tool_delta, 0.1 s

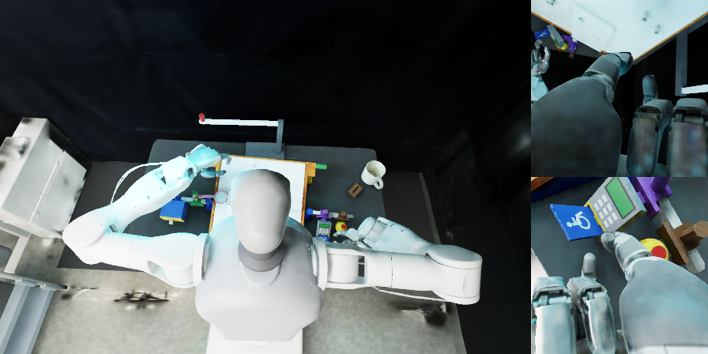R 303 1198 349, -74 52 42, -6 -68 73, 19, tips -44 -82 197, -42 -109 197, -24 -78 97, -3 -79 92, 16 -86 81. L -154 1008 587, 45 87 20, 36 -38 86, 23, tips -44 82 193, -43 113 193, -24 80 99, -4 81 93, 14 86 82. Camera 1281, 1 88 47, 100 -1 0

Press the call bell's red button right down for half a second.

R477532489513483487481t506491495i504513494m500500500 L500500500500500500503t500501500
